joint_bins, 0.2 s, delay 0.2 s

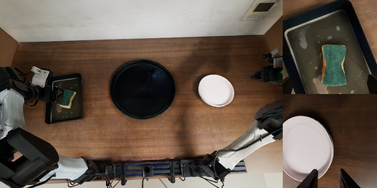R joints -44 134 136 -91 -25 -43, 379 -508 164, 31 30 -90, 5 -95 -30, 25. L joints 35 99 79 -50 21 45, 353 429 144, 45 -10 -89, -21 -98 0, 84. Camera 70 27 794, 36 -1 -93, -3 -100 0

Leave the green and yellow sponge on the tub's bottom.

done
